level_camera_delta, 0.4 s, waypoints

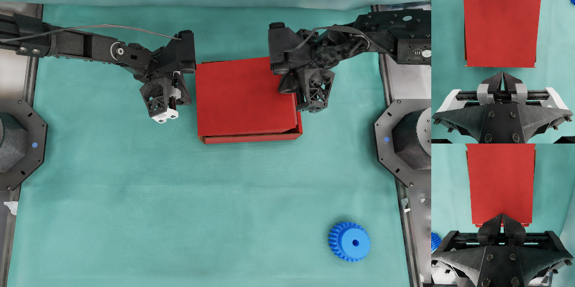R 158 579 247, -34 94 -2, -4 1 100, 0. L -52 626 237, 55 83 -9, 8 -16 -98, 0. Camera 680, 2 98 21, 100 -2 0

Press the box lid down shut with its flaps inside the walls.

R501512500500500500500 L500500500501499500500
